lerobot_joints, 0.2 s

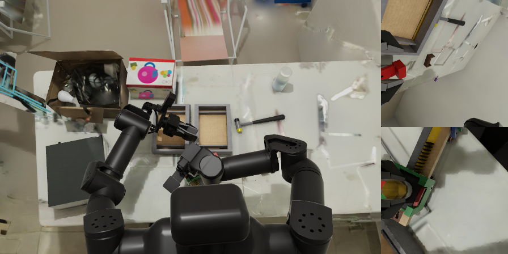R joints -56 -20 99 -113 38 48 83, 276 32 113, 2 -1 -100, 64 76 1, 26. L joints -36 21 -40 -65 22 32 -83, 409 15 152, -33 -90 -29, -78 9 62, 40. Camera 36 23 1308, 33 0 -94, -3 -100 -1
{"right_j1.pos": -55.9, "right_j2.pos": -19.6, "right_j3.pos": 98.8, "right_j4.pos": -113.1, "right_j5.pos": 38.1, "right_j6.pos": 48.2, "right_j7.pos": 83.4, "right_grip.pos": 25, "left_j1.pos": -36.0, "left_j2.pos": 20.7, "left_j3.pos": -40.4, "left_j4.pos": -64.6, "left_j5.pos": 22.1, "left_j6.pos": 32.5, "left_j7.pos": -82.8, "left_grip.pos": 37}

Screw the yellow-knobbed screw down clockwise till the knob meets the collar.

{"right_j1.pos": -51.8, "right_j2.pos": -16.6, "right_j3.pos": 97.5, "right_j4.pos": -112.6, "right_j5.pos": 41.5, "right_j6.pos": 65.1, "right_j7.pos": 85.7, "right_grip.pos": 22, "left_j1.pos": -36.0, "left_j2.pos": 20.7, "left_j3.pos": -40.4, "left_j4.pos": -64.6, "left_j5.pos": 22.1, "left_j6.pos": 32.5, "left_j7.pos": -82.8, "left_grip.pos": 38}
